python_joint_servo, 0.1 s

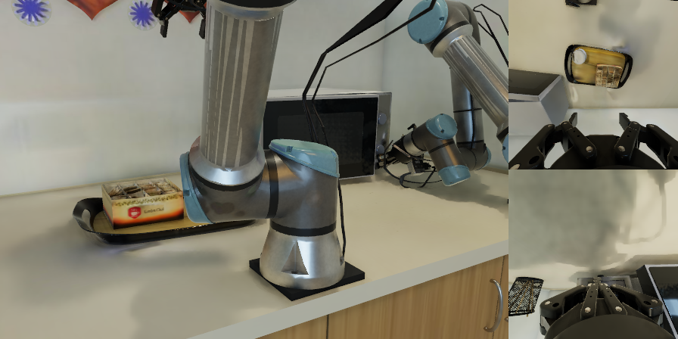R joints 99 -46 147 -248 -104 9, 472 -253 38, 84 -10 -53, 12 99 0, 0. L joints 73 -126 112 -104 -81 -16, 377 470 431, 49 2 -87, -4 100 0, 87. Camera -603 833 372, 85 -47 -23, -49 -87 0
right.servo_j([1.733, -0.811, 2.573, -4.326, -1.811, 0.153])
right.gripper.move(0.000)
left.servo_j([1.277, -2.202, 1.947, -1.807, -1.411, -0.287])
left.gripper.move(0.087)

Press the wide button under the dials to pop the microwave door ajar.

right.servo_j([1.732, -0.823, 2.584, -4.326, -1.810, 0.152])
